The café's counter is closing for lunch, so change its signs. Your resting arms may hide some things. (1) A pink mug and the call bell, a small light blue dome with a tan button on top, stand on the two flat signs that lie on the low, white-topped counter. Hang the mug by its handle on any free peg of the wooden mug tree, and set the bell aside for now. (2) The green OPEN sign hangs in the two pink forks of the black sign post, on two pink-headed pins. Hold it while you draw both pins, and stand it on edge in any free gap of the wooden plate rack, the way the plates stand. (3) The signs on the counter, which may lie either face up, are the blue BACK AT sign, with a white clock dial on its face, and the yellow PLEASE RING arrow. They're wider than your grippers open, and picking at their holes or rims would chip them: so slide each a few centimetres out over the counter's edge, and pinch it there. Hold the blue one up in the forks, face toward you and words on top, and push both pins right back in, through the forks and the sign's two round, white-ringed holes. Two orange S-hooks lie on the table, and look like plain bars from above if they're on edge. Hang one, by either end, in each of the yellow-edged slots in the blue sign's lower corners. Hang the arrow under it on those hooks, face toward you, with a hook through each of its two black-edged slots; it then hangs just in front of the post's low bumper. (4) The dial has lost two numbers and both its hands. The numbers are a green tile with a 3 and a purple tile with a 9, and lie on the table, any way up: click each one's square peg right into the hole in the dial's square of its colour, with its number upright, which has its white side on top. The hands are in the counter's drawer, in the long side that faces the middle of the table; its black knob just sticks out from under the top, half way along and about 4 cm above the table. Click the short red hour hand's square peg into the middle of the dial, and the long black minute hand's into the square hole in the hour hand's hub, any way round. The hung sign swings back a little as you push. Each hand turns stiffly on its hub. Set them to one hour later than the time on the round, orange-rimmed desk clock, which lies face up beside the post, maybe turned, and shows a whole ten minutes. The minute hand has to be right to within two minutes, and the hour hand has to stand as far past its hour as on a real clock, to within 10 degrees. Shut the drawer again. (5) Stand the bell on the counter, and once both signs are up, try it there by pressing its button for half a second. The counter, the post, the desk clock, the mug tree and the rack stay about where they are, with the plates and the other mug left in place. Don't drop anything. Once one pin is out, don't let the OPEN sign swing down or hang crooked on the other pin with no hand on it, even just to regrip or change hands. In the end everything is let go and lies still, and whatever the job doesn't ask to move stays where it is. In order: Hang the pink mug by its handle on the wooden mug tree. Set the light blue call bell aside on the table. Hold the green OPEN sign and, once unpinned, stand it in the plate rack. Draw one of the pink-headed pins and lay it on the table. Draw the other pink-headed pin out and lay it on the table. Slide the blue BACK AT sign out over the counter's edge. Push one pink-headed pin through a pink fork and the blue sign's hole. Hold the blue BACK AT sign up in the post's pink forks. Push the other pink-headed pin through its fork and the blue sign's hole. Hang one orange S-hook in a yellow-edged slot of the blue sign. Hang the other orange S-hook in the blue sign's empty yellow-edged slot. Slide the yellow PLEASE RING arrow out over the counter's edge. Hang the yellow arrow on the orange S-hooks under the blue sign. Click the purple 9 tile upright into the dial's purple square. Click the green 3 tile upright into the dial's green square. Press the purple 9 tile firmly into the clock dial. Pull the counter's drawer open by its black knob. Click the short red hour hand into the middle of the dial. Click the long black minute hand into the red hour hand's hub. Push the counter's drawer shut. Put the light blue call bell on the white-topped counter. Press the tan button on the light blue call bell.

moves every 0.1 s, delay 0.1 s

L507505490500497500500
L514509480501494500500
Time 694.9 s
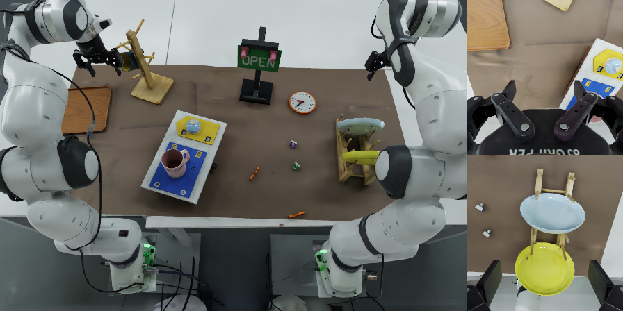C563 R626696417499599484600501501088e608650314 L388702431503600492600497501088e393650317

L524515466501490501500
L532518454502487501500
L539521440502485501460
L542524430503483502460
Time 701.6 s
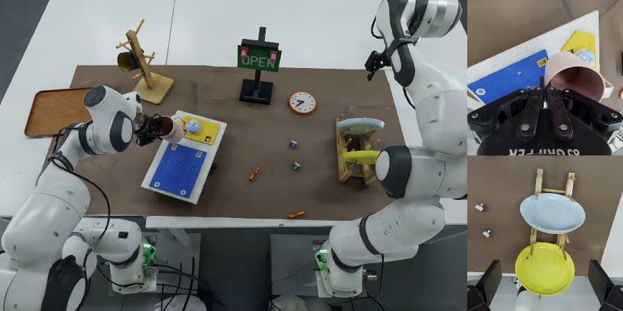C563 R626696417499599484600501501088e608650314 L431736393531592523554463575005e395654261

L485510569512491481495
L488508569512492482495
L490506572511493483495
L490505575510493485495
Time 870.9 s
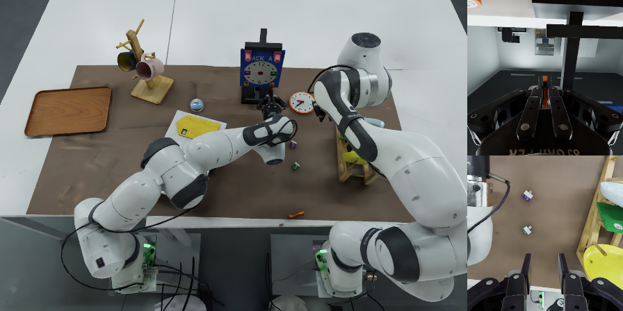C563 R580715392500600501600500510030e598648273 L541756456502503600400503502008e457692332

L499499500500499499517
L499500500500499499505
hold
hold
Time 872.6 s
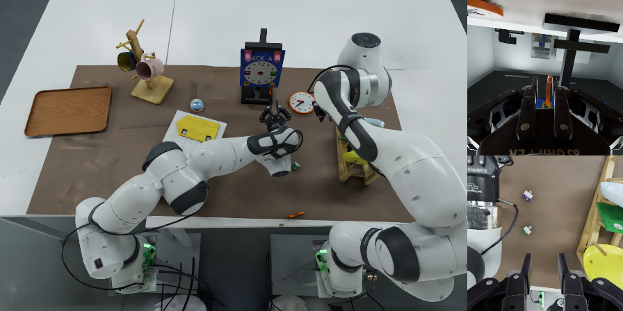C563 R580715392500600501600500510030e598648273 L544761442499508600401513498024e459689327

L489520435482492476500
L487518431481491475500
L485513431481490475500
L483509432482490476500
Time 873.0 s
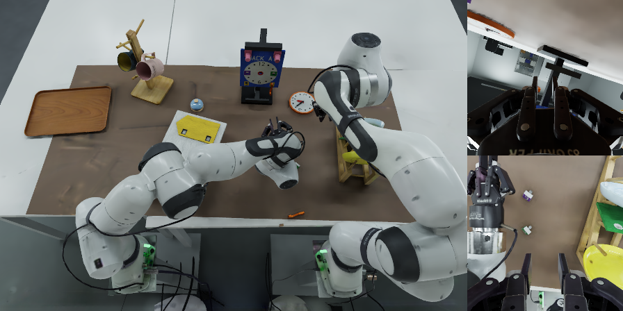C563 R580715392500600501600500510030e598648273 L544771422493531595409537481024e456683323

L483505436483490477500
L483503438483490478500
L483501440483490479500
L484499441483490479500
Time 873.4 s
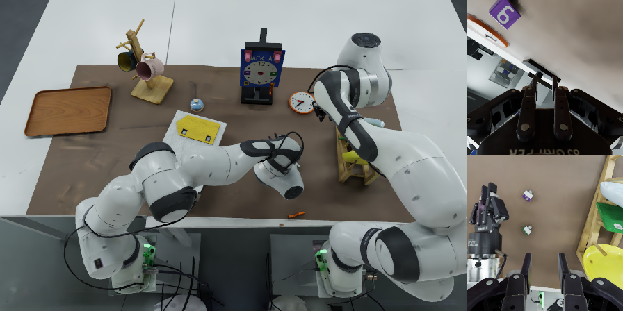C563 R580715392500600501600500510030e598648273 L542774404491549587423552463024e452676319

L484497441484490480500
L484496441484490480500
L485495440483489480500
L486494439483488480500
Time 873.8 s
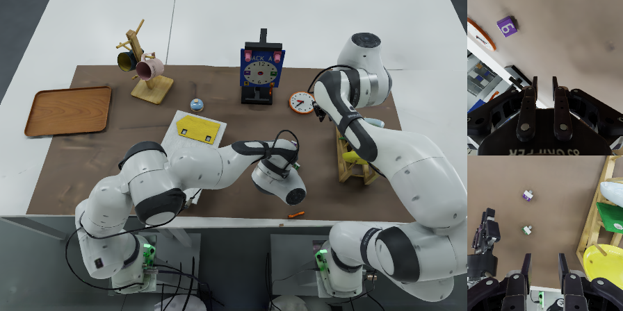C563 R580715392500600501600500510030e598648273 L541775389491563577438557446024e447670316

L488492435482486480500
L489491432481484479500
L492491434482484481500
L494491438483485482500
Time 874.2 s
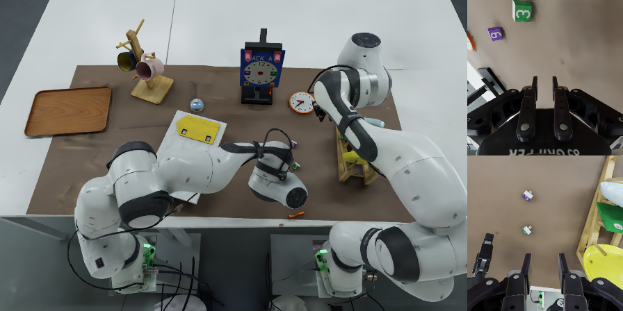C563 R580715392500600501600500510030e598648273 L540774367494580559463553424024e441664313

L497492442484485484500
L500494444485485485500
L504495445485484486500
L508497444484484486500
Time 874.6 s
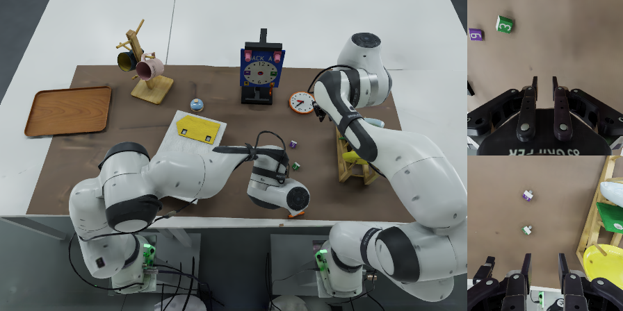C563 R580715392500600501600500510030e598648273 L542773351497589545482544412024e438661311

L514499444484483486500
L518500444483482487500
L520501451485483489500
L523503458487485491500
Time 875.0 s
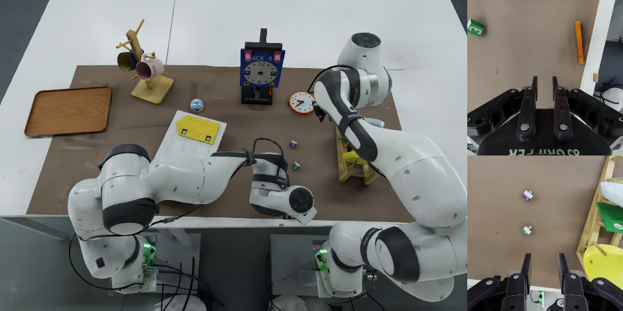C563 R580715392500600501600500510030e598648273 L548774331502597525507525403024e438661309

L526505465489487492500
L530508469489488493500
L523507479493492495500
L516505489496496497500
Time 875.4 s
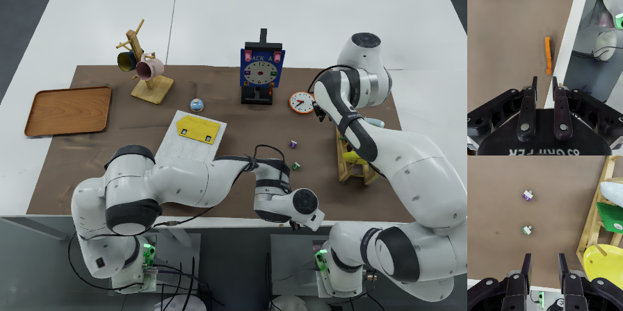C563 R580715392500600501600500510030e598648273 L554776321506599514521513403024e440662310

L509501496
L506498499
L504496499
L503495499
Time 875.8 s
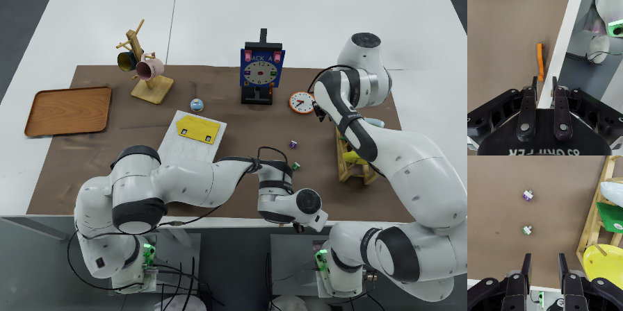C563 R580715392500600501600500510030e598648273 L556777320506599513522511403024e442664310

L502496499
L501497499
hold
L499499500
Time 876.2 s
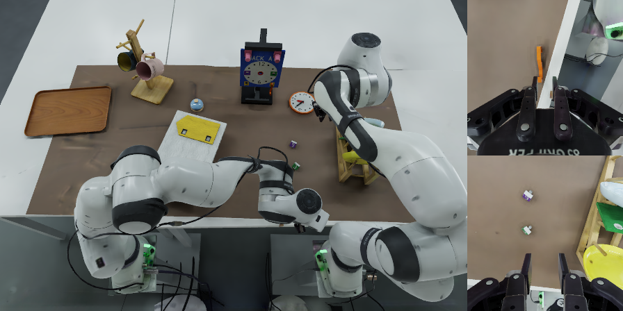C563 R580715392500600501600500510030e598648273 L557777320507599513522511403024e442664310

L498499501
L498499501
L498499501
L498499501
L498499501
L498499501
L498499501
L498500501
L497500501
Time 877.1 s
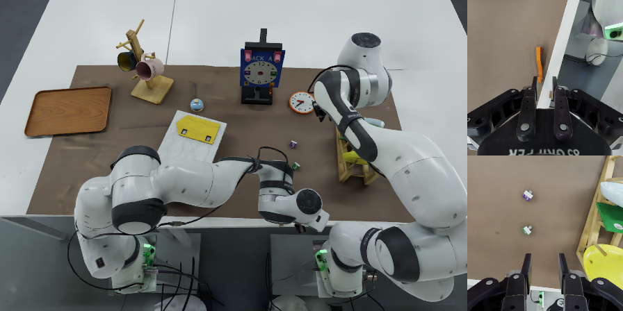C563 R580715392500600501600500510030e598648273 L557776319507599513522511403024e442664310

L497501501
L497501501
L497501501
L498500501
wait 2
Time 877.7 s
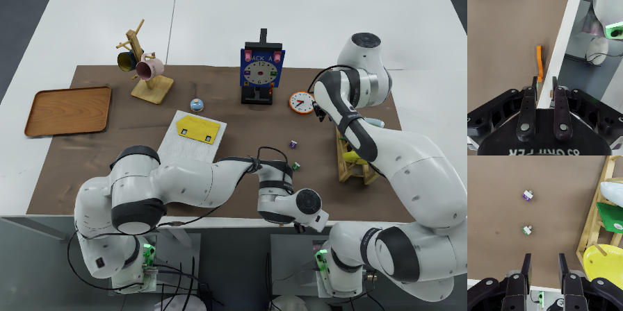C563 R580715392500600501600500510030e598648273 L556777320507599513522511403024e442664310

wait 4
L500508504495500500500
L500514508492500499500
L501517509490501499500
L503520508490502499500
L505520504492502499500
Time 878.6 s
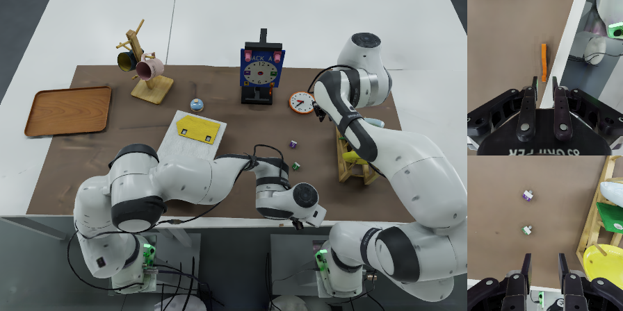C563 R580715392500600501600500510030e598648273 L555778322507599509523507403024e441664312

L507519499493502499500
L508515495494502499500
L508513494495503499500
L508512494495503499500
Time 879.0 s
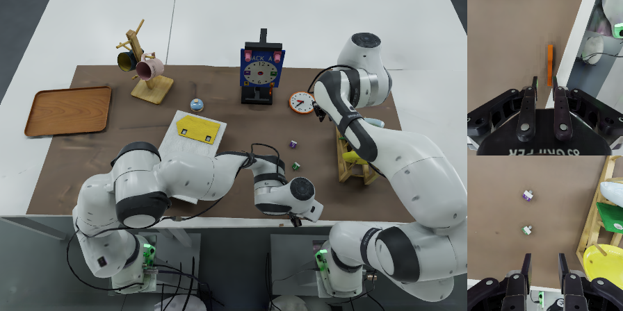C563 R580715392500600501600500510030e598648273 L555783324507600506524504403024e443665314

L507511495496502499500
L507512495496502499500
L507512496496502500500
L506511496496502500500
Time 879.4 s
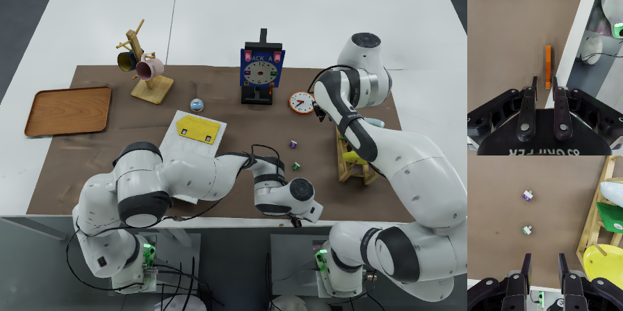C563 R580715392500600501600500510030e598648273 L555784324508600505523503403024e443666314

L506509497496502500500
L507506497497502499500
L508505497497502499500
L507505497497502499500
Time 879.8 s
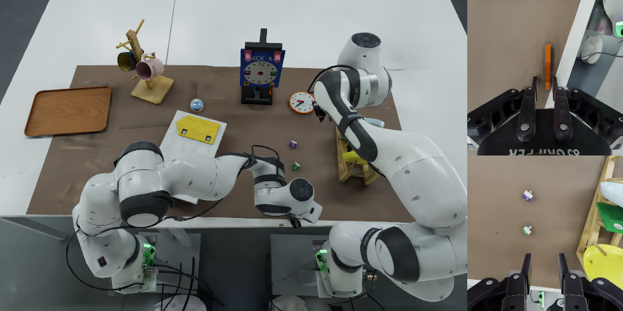C563 R580715392500600501600500510030e598648273 L555786324507600504523503403024e444667315

L507505497497502499500
L506504497497502499500
L506503498
L505501499
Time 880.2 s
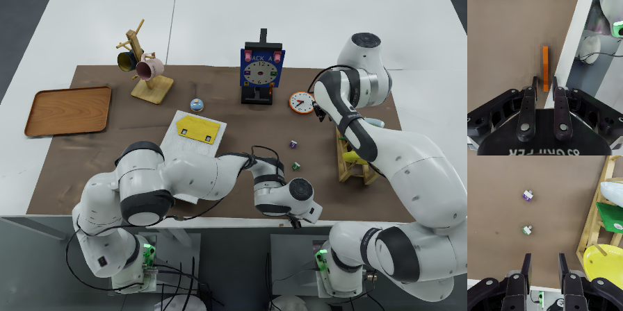C563 R580715392500600501600500510030e598648273 L555787323508600503522501402024e444667315

L505500500
L503500500
L502500500
hold
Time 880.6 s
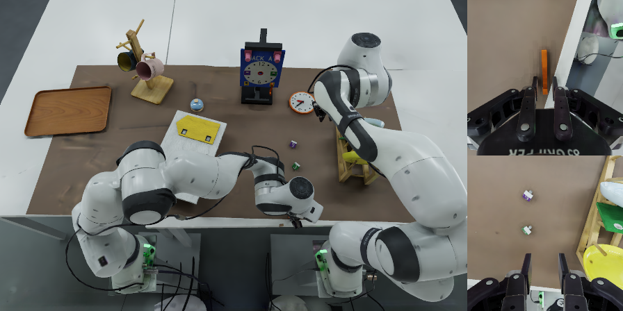C563 R580715392500600501600500510030e598648273 L557787323509600501521500402024e445668316

hold
hold
hold
L499499500500500501476
L498499500500500501476
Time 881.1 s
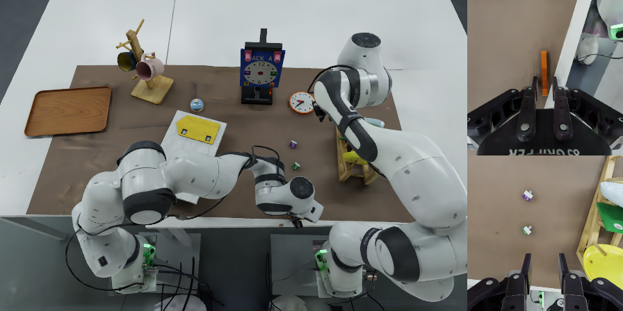C563 R580715392500600501600500510030e598648273 L557787323509600501521499402023e445668316

L498500500500500501479
L499500499500500501493
L499500499500500501493
L499500499500500501493
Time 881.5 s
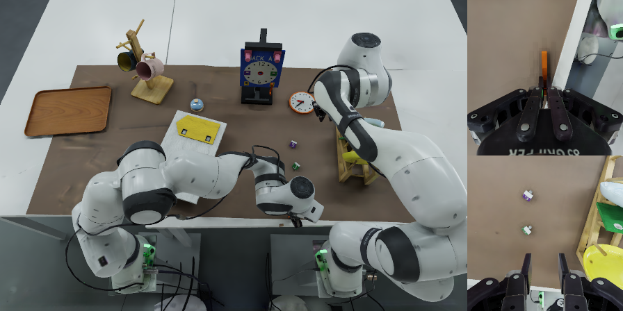C563 R580715392500600501600500510030e598648273 L557787323508600501521500402007e445668316

hold
hold
hold
hold
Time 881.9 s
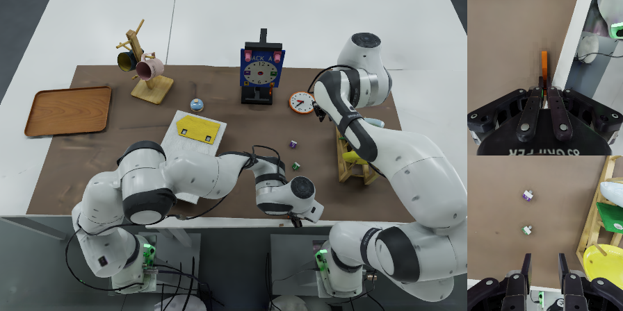C563 R580715392500600501600500510030e598648273 L557787323508600501521500402007e445668316

L500487500
L500474500
L499463505502499498493
L496455509503498497493
L489461523508495494493
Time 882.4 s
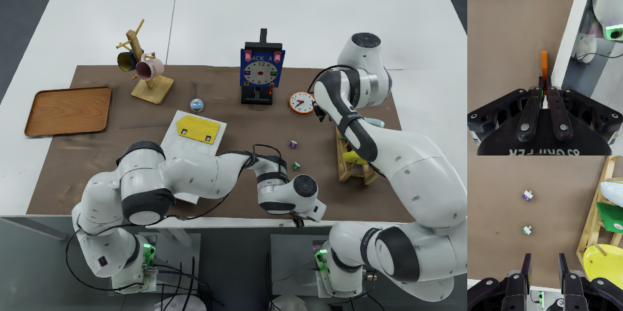C563 R580715392500600501600500510030e598648273 L558782323508600501522499402007e444667316

L481469534511492492493
L472478550517487488493
L465484562522484484493
L459485568526481481493
